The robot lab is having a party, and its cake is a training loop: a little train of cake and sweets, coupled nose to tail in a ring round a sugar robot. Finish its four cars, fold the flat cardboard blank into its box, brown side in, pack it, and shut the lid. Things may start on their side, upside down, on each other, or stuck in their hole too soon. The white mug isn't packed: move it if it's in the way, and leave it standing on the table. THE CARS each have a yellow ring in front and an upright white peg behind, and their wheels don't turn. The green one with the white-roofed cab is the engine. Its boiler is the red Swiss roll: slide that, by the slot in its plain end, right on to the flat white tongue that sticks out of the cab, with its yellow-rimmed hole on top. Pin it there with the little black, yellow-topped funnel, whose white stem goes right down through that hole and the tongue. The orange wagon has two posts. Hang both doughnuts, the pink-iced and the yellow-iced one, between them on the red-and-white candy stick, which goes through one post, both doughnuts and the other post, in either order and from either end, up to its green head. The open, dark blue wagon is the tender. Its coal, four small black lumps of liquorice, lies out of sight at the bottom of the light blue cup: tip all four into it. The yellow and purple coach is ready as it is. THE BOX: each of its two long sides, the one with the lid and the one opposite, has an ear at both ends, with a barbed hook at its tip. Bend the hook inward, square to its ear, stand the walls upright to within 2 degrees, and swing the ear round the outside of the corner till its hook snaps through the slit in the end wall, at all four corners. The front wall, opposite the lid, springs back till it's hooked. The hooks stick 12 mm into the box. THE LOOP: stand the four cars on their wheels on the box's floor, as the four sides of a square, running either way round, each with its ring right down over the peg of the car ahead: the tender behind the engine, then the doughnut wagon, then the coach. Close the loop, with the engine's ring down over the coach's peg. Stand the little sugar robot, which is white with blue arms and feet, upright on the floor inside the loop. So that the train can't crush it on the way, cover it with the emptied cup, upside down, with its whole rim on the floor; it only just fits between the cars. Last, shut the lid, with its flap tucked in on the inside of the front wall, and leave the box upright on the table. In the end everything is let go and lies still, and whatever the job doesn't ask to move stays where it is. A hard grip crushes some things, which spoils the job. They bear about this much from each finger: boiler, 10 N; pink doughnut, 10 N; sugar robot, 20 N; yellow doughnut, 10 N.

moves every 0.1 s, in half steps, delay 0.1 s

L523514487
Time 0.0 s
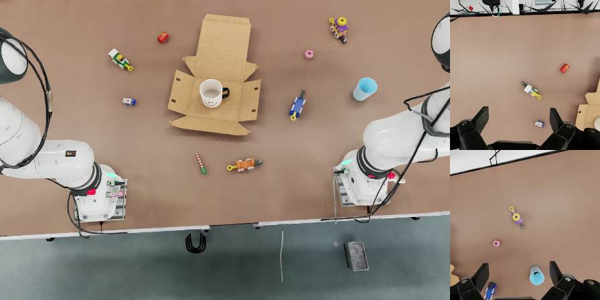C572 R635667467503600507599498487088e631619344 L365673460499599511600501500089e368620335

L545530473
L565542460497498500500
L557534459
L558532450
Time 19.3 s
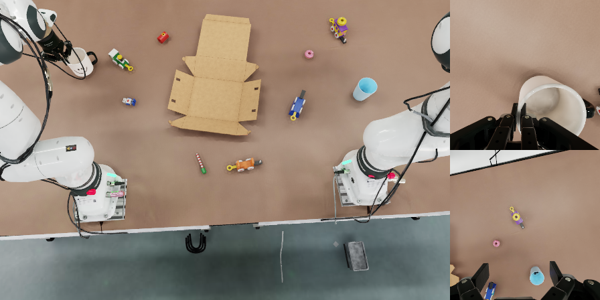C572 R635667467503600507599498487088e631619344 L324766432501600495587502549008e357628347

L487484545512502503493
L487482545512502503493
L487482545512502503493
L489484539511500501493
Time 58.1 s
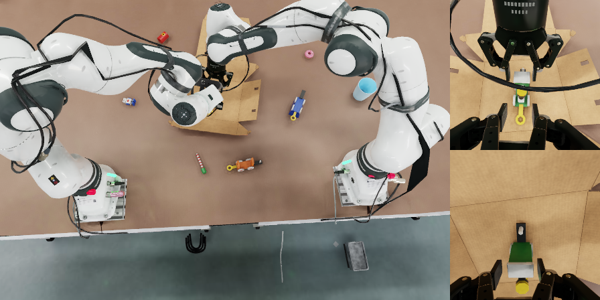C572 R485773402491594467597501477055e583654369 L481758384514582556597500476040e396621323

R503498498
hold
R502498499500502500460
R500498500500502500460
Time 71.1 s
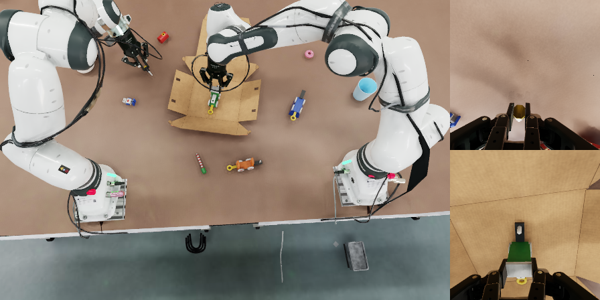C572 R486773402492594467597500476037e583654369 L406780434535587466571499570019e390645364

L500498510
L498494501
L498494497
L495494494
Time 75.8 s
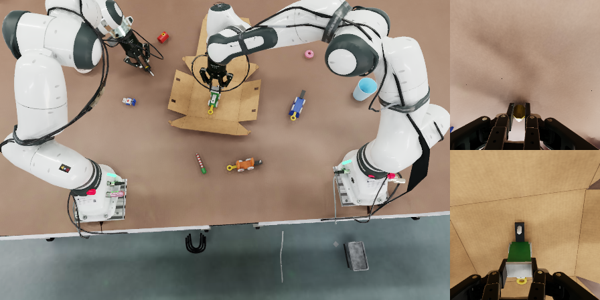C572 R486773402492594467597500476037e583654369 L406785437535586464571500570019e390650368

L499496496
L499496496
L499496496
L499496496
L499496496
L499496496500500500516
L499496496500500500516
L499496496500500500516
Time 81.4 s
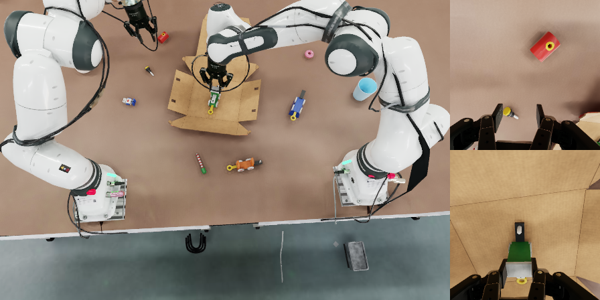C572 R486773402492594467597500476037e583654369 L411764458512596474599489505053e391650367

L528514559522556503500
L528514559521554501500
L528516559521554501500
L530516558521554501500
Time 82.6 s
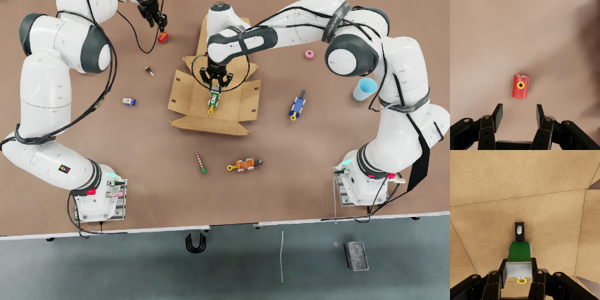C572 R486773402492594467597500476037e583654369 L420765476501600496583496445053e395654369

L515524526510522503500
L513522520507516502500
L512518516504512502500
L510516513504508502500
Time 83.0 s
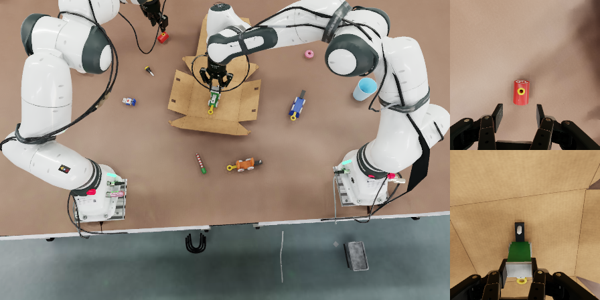C572 R486773402492594467597500476037e583654369 L421766478501600498579498439053e395655369

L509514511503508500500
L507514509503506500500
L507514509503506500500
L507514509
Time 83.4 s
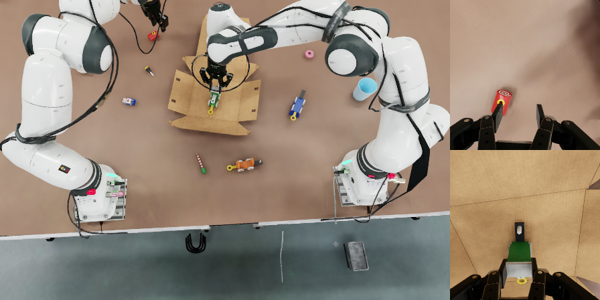C572 R486773402492594467597500476037e583654369 L421767478501600499578499438053e395656370

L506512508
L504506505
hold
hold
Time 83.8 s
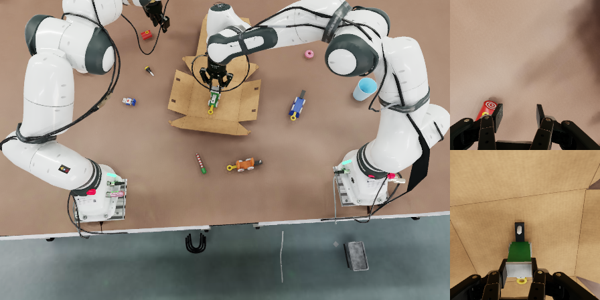C572 R486773402492594467597500476037e583654369 L422769479500600500577500436053e396658370

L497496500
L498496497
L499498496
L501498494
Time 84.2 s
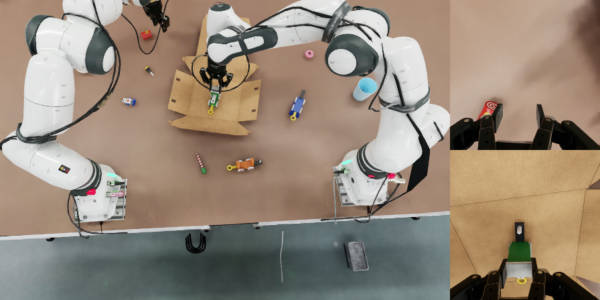C572 R486773402492594467597500476037e583654369 L422768480500600500577500436053e396658370

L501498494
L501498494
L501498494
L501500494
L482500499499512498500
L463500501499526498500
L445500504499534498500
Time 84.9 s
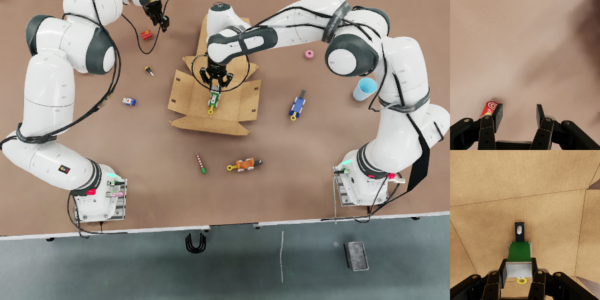C572 R486773402492594467597500476037e583654369 L421768480500600500576500435053e396658370

L434500506499538498500
L434498506499538498500
L442496504499534498500
L457494500499530498500
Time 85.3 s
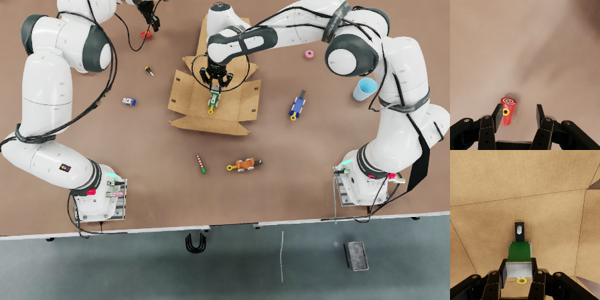C572 R486773402492594467597500476037e583654369 L412769482500600500561500421053e393658372

L475494497500520500500
L479494496500518500500
L481494495501516502500
L479494496501516502500
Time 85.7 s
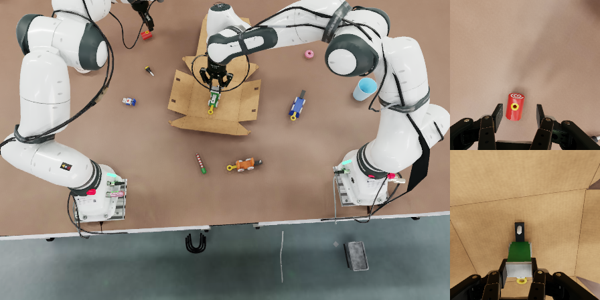C572 R486773402492594467597500476037e583654369 L407769483501600499552499415053e390658373

L475494497501516502500
L473494498501516502500
L473494498500516500500
L480494498500512500500
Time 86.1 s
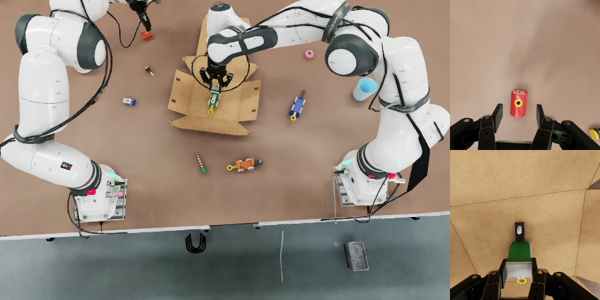C572 R486773402492594467597500476037e583654369 L405769483500600499546499411053e389657373

L486494495500508500500
L491492495
L494492495
L494492495
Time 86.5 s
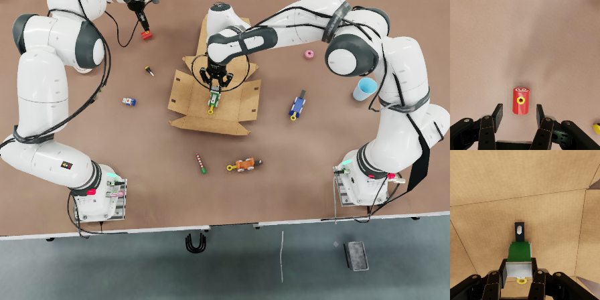C572 R486773402492594467597500476037e583654369 L403769483501600499543499410053e388657373

L494492495
L494494495
L495496496
L498498497
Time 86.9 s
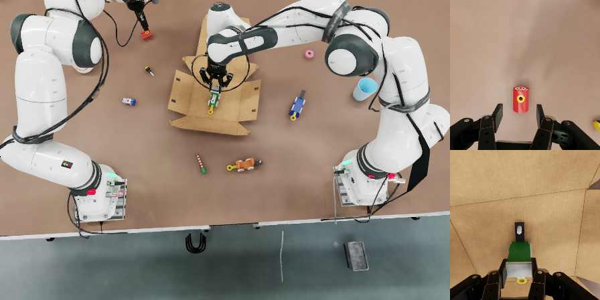C572 R486773402492594467597500476037e583654369 L403768483501600499542499409053e387657373

hold
hold
hold
hold
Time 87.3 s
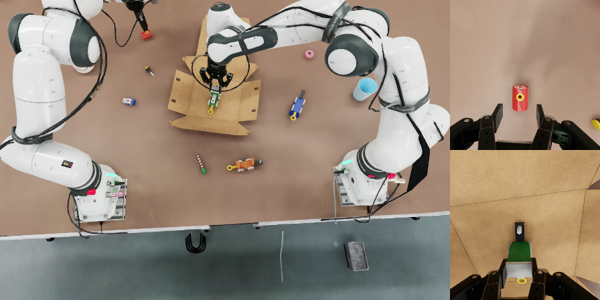C572 R486773402492594467597500476037e583654369 L402768483501600499541499409053e386656373

hold
hold
L500526503
L500546503
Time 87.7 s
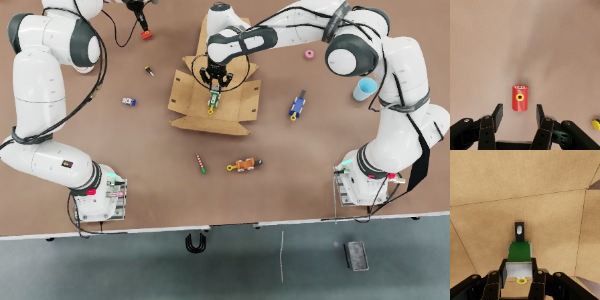C572 R486773402492594467597500476037e583654369 L402768483501600499542499409053e386656373

L500560503
L499556506
L501552507
L499544508
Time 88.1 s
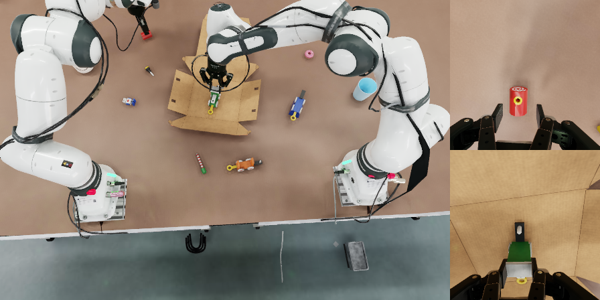C572 R486773402492594467597500476037e583654369 L402774482500600499542499409053e387658374

L500538510
L500534510
L500528510
L501528512
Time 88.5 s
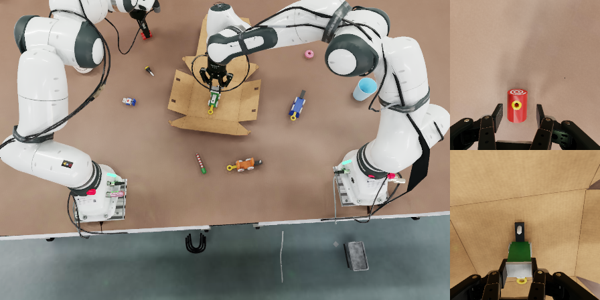C572 R486773402492594467597500476037e583654369 L402779481500600499542499409053e387660375

L501528512
L501528512
L501526512
L500520513
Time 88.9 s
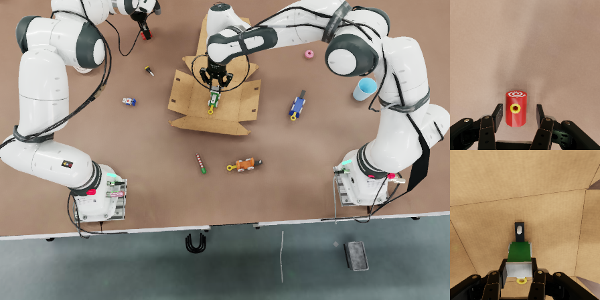C572 R486773402492594467597500476037e583654369 L402781481500600499542499409053e387661375

L500514513
L500512513
L501510514
L501510514
L501510514
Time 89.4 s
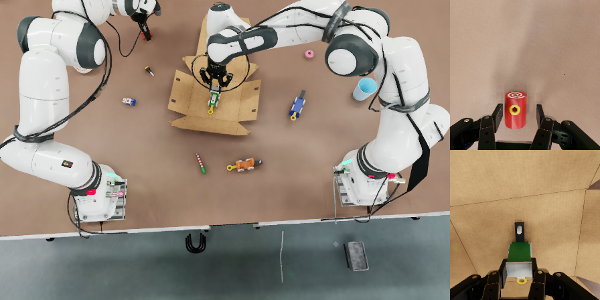C572 R486773402492594467597500476037e583654369 L402782481500600499542499409053e387662376

L501508512
L502506509
L502502503
hold
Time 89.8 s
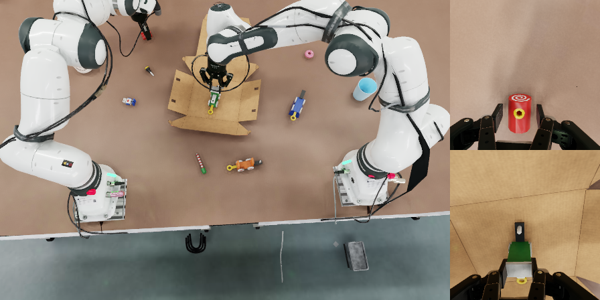C572 R486773402492594467597500476037e583654369 L402784483500600500542500409053e387663376

L502496496
L502496496
L501496494
L501496494
L501496494
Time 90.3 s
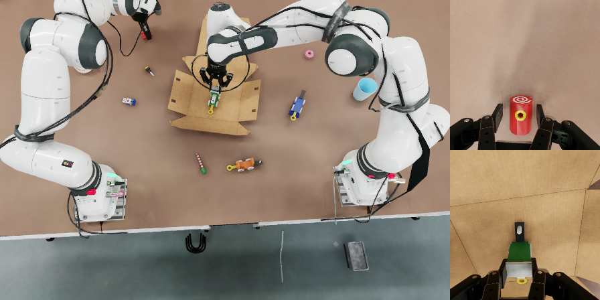C572 R486773402492594467597500476037e583654369 L402784483500600500542500409053e387664377

L499496496
L500496497
L500496497
L500496497500500500481
L500496497500500500481
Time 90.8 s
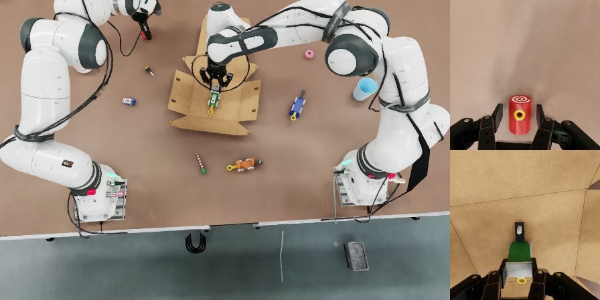C572 R486773402492594467597500476037e583654369 L402784483500600500542499409053e387664377

L500496497500500500482
hold
hold
hold
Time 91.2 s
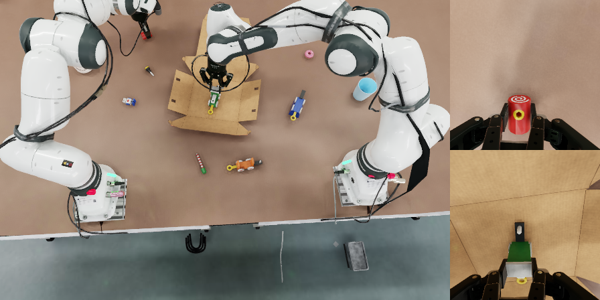C572 R486773402492594467597500476037e583654369 L402783483500600500542500409034e387664377

hold
L499502496
L499502496
L499502496
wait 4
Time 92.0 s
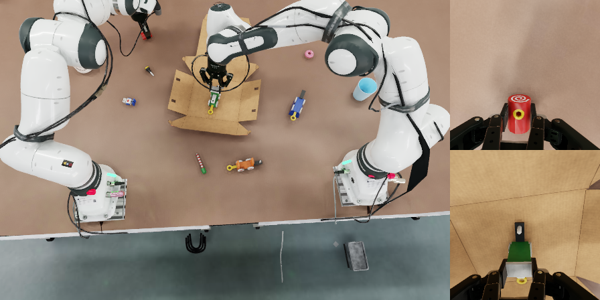C572 R486773402492594467597500476037e583654369 L402784483500600499542499409034e387664377

hold
hold
L502470503
L502440503
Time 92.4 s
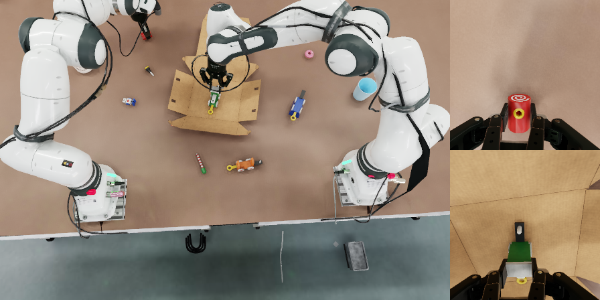C572 R486773402492594467597500476037e583654369 L402783483500600499542499409034e387663376

L501444502
L498458497
L496482495
L495500494
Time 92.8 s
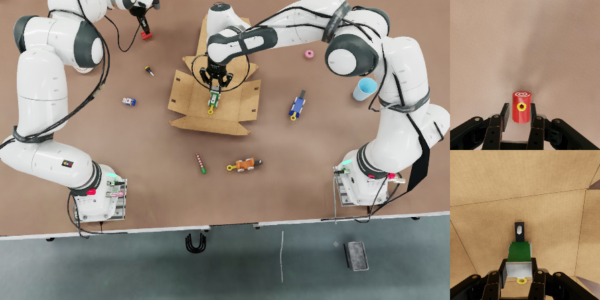C572 R486773402492594467597500476037e583654369 L403776484501600500542500409034e386660375

L496508498
L497506500
L498502504
L498500507
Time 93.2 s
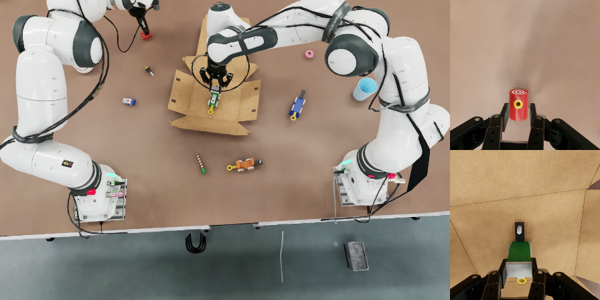C572 R486773402492594467597500476037e583654369 L402776482501600499542499409034e386659374

L498500507
L499500506
L499500506
L499500506
L499500506
L499480506501502502519
L499462506501502502519
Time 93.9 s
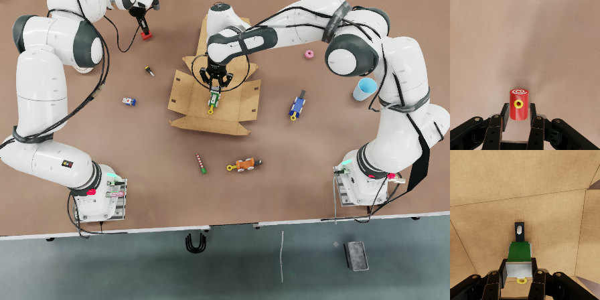C572 R486773402492594467597500476037e583654369 L402776482501600499542499409035e387659374

L498464504500502500518
L497470500
L496482495
L497490492
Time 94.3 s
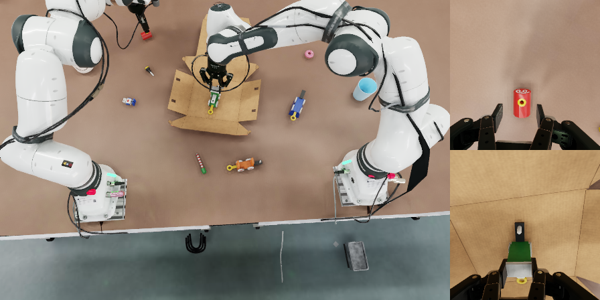C572 R486773402492594467597500476037e583654369 L403772484501600500542500409053e386658374

L497494492
L497494492
L498494494
L498496494
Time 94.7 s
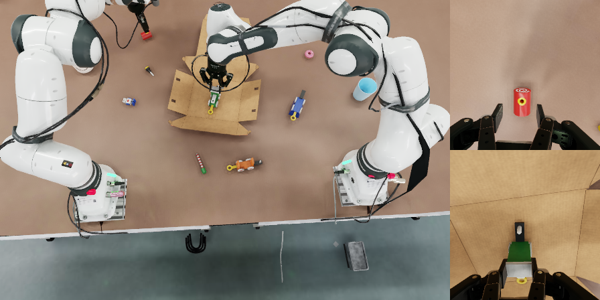C572 R486773402492594467597500476037e583654369 L402771484500600500542500409053e386658374

L498498494
L498500494
L499500496
hold
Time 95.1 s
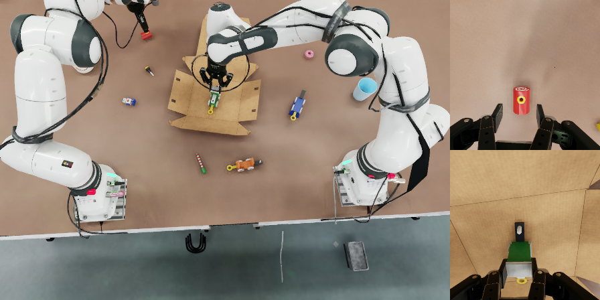C572 R486773402492594467597500476037e583654369 L402771483500600499542499409053e386657374

hold
hold
hold
L502502503
L502502503
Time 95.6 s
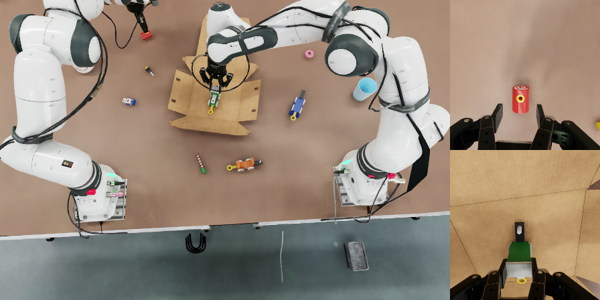C572 R486773402492594467597500476037e583654369 L402771483500600499541499409053e386657373

hold
hold
hold
L500522503501498502500
L498538501
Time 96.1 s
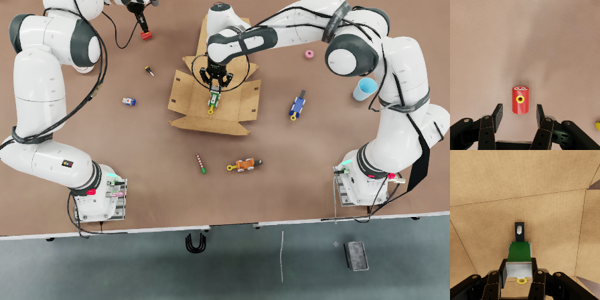C572 R486773402492594467597500476037e583654369 L402771483501600499541499409053e386657373

L500550500
L500548503500496500500
L501546504
L501540507
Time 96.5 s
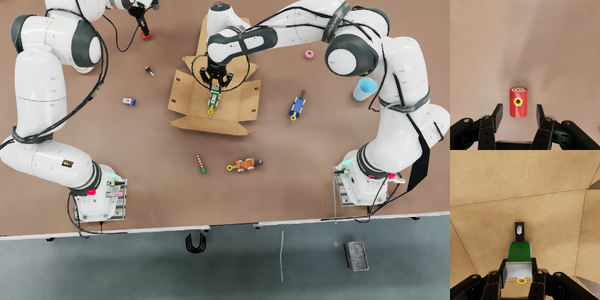C572 R486773402492594467597500476037e583654369 L402775482501600499541499409053e386658374

L502534509
L502532509
L503526510
L503526510
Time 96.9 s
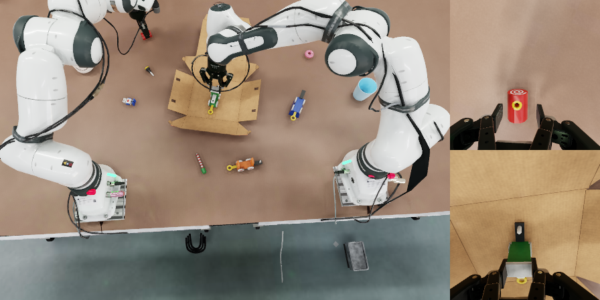C572 R486773402492594467597500476037e583654369 L402779481501600499541499409053e386660375

L503526510
L503528510
L503524510
L501520512
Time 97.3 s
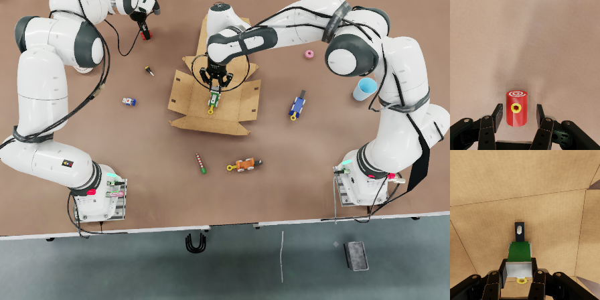C572 R486773402492594467597500476037e583654369 L402781481501600499541499409053e386661375

L501516512
L503512513
L503512513
L504512512
L504510512
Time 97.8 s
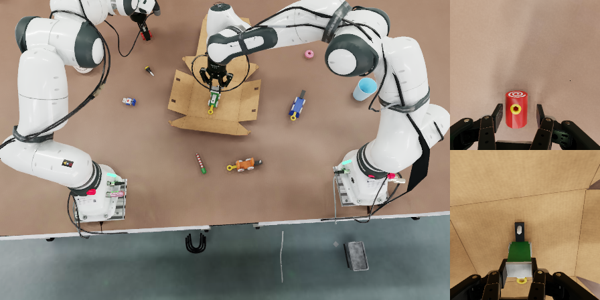C572 R486773402492594467597500476037e583654369 L401782481500600499541499409053e386662376

L504508512
L503504510
L502502506
hold
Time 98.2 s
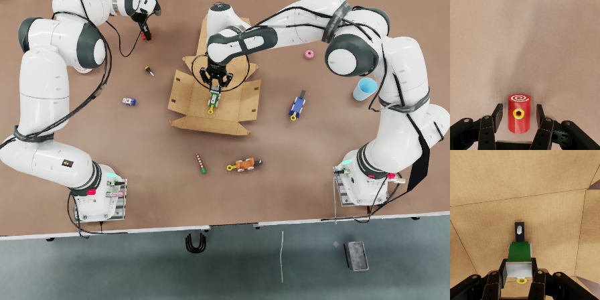C572 R486773402492594467597500476037e583654369 L402784483500600500542500409053e386663376

L500498497
L501496494
L501496494
L501496494
L501496494
L501496494
L501496494
L501496494
L500496497
L500496497
L500496497500500500481
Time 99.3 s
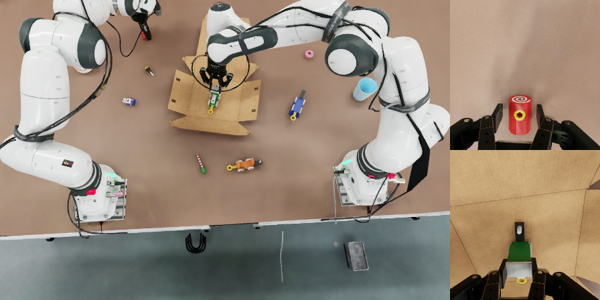C572 R486773402492594467597500476037e583654369 L402784483500600500543499410053e386664377

L500496497500500500481
L500498497500500500482
hold
hold
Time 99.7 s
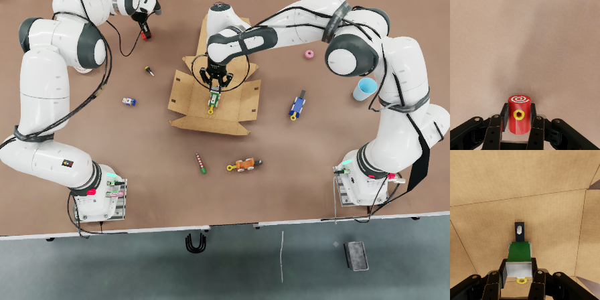C572 R486773402492594467597500476037e583654369 L402783483501600500543499410034e386664377

L499502496
L499502496
L499502496
hold
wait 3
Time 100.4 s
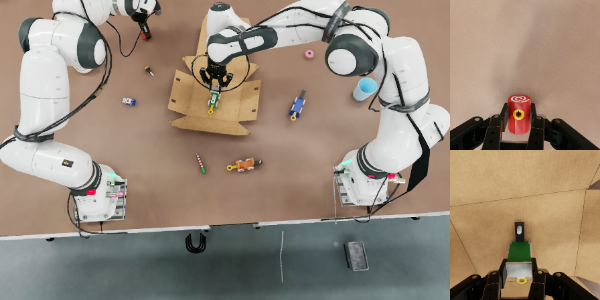C572 R486773402492594467597500476037e583654369 L402784483501600499543499410034e386664377

hold
hold
hold
hold
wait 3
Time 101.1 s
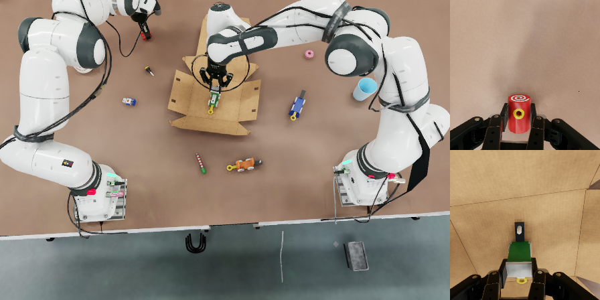C572 R486773402492594467597500476037e583654369 L402784482501600499543499410034e386663376

L500470503
L500440503
L498442501
L496456495
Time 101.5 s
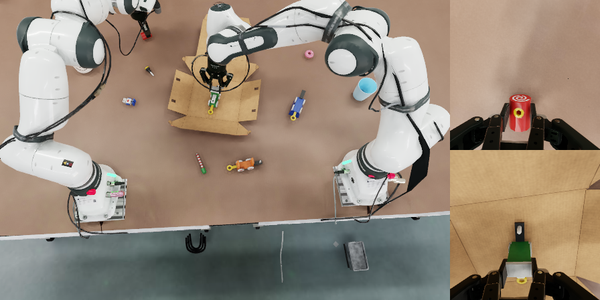C572 R486773402492594467597500476037e583654369 L403780484501600501543500410034e386662376

L495480491
L493498491
L494506492
L495504494
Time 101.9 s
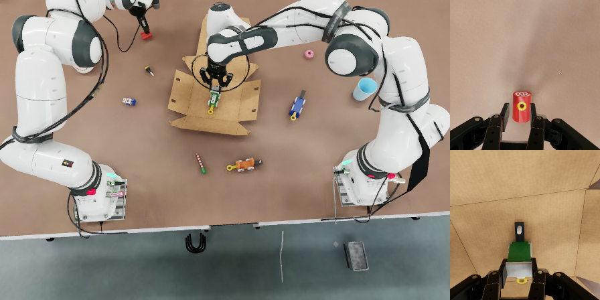C572 R486773402492594467597500476037e583654369 L403776483502600501543500410034e386659375

L495502496
L496500501
L497500502
L498500504
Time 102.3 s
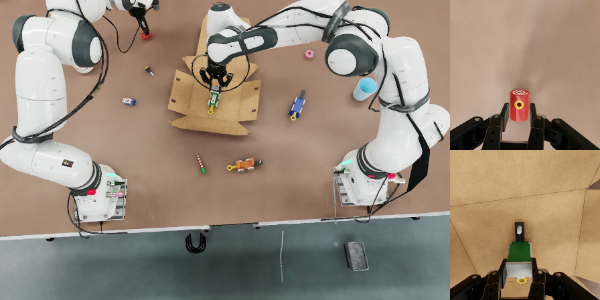C572 R486773402492594467597500476037e583654369 L402776482501600499543499410034e386659375

L498498504
L498498504
L498498504
L498498504
L498500504
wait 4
L500482503501500502519
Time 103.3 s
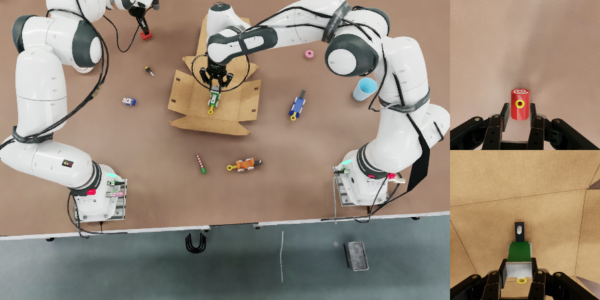C572 R486773402492594467597500476037e583654369 L402776482501600500543499410034e386659374

L500462503500500500519
L501464502500500500518
L500470497
L501482494
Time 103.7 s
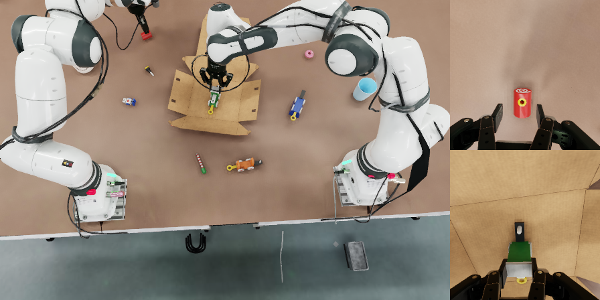C572 R486773402492594467597500476037e583654369 L402773484500600500542500409053e386659374

L499492493
L499496493
L499496493
L499496493
L499496493
L499496493
L499496493
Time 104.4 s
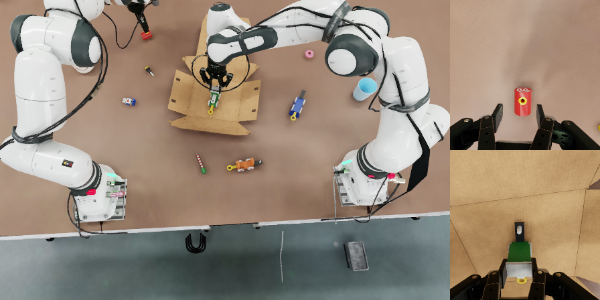C572 R486773402492594467597500476037e583654369 L402771484500600500542500409053e386658374

L499498493
L499500496
hold
hold
